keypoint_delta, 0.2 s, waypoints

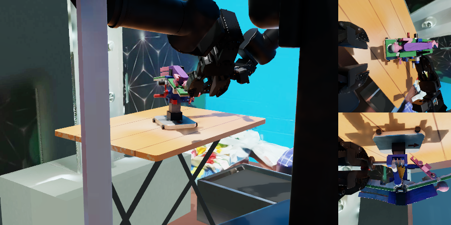R 41 206 1454, -91 26 -32, -25 -97 -8, 8. L 97 180 1173, -16 71 69, 98 0 22, 35. Camera 311, 0 20 98, 100 0 0

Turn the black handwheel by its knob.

R507500502498492500503508501 L500500500504500501496500499
